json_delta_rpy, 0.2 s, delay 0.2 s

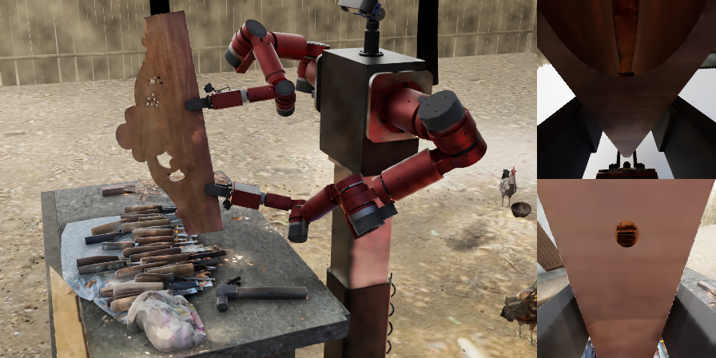R 502 -131 454, 96 -25 -14, -28 -94 -19, 32. L 468 -74 215, 92 -32 23, 28 94 19, 32. Camera 910 1612 876, -33 -88 -34, -94 35 0

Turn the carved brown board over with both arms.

{"right": {"position": {"x": -5.7, "y": -4.7, "z": -5.1}, "rotation": {"roll": 4.5, "pitch": -2.5, "yaw": 1.9}, "grip": 0.00}, "left": {"position": {"x": 2.4, "y": 11.3, "z": 0.4}, "rotation": {"roll": 4.2, "pitch": -2.5, "yaw": 1.6}, "grip": 0.00}}
